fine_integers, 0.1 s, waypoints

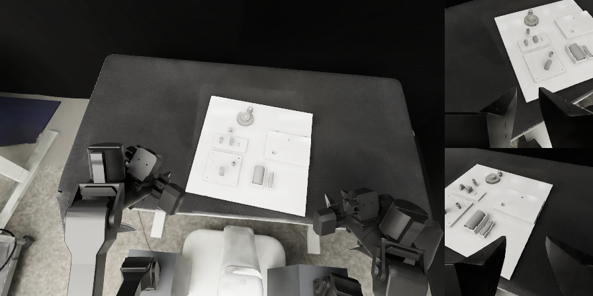R 225 -226 192, 77 25 -59, 31 -95 0, 40. L 234 206 237, 61 -32 -72, -46 -89 0, 22. Camera 19 55 854, 43 2 -90, 8 -100 2
22536,-22590,19208,-26493,-4206,-13457,3961,23367,20615,23738,26864,-6534,10726,2175

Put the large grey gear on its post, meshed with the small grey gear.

done
